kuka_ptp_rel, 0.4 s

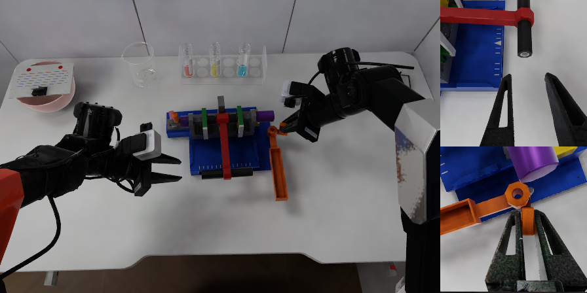R joints 12 130 -109 47 34 -56, 437 -140 75, 15 57 -81, 96 -27 -1, 10. L joints -16 106 -60 9 -55 51, 308 104 125, 7 -87 -48, -100 -8 0, 28. Camera 68 17 696, 46 -1 -89, -1 -100 0

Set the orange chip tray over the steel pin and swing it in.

R: PTP_REL {A1 -0.14, A2 3.58, A3 -6.60, A4 3.85, A5 1.14, A6 -2.04}
R: GRIP(0.0)
L: GRIP(26.8)
